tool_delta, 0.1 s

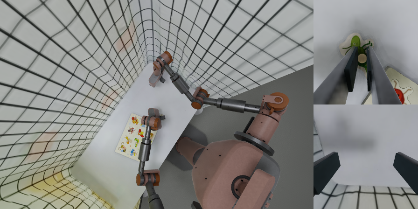R 5 1125 321, 1 100 1, -53 1 -85, 78. L 30 1193 55, 34 94 7, 19 1 -98, 11. Camera 1213, 0 99 13, 100 0 0

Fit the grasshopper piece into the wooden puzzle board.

R496497497500500500501 L502500494500500500493
